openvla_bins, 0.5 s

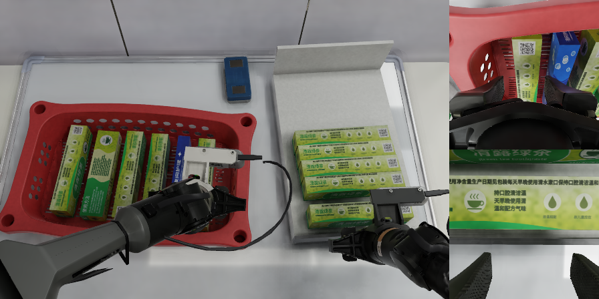R 252 161 795, -2 12 99, 100 -4 2, 65. L -43 90 819, 5 7 100, -100 -8 5, 50. Camera 868, 0 -43 -90

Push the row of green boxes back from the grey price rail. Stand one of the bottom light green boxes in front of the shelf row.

128 128 128 128 128 128 166 128 128 128 129 127 128 127
